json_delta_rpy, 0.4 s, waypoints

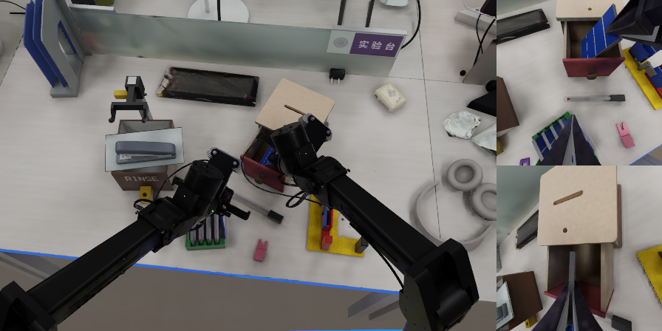R 439 -74 128, 63 17 -76, -44 -73 -52, 5. L 351 53 130, 57 -33 -76, -50 -86 0, 0. Camera 1 0 953, 44 0 -90, -1 -100 -1

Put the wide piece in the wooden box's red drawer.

{"right": {"position": {"x": 7.2, "y": 12.2, "z": -39.4}, "rotation": {"roll": 8.0, "pitch": -5.3, "yaw": -0.4}, "grip": 0.00}, "left": {"position": {"x": 0.0, "y": -0.3, "z": 0.0}, "rotation": {"roll": 0.1, "pitch": 0.0, "yaw": 0.6}}}
